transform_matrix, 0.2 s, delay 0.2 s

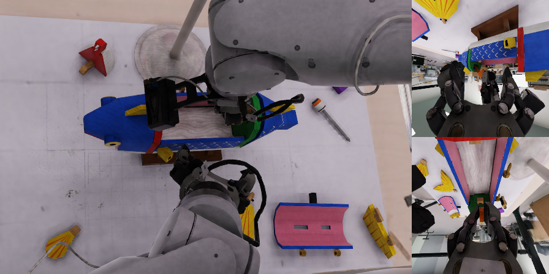R 388 -44 168, 3 -22 -98, 100 6 2, 10. L 292 -12 168, 56 -31 -77, 48 88 0, 89. Camera 147 199 852, 26 -28 -92, -8 -96 27
right matrix: -0.056 0.998 0.030 0.388 0.974 0.062 -0.218 -0.044 -0.220 0.017 -0.975 0.168; gripper: 0.010
left matrix: -0.677 0.482 0.557 0.292 0.372 0.876 -0.307 -0.012 -0.635 0.000 -0.772 0.168; gripper: 0.089

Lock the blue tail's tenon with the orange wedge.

right matrix: -0.059 0.998 0.021 0.385 0.972 0.062 -0.228 -0.050 -0.229 0.007 -0.973 0.146; gripper: 0.000
left matrix: -0.677 0.482 0.557 0.292 0.372 0.876 -0.306 -0.012 -0.635 0.000 -0.772 0.168; gripper: 0.090
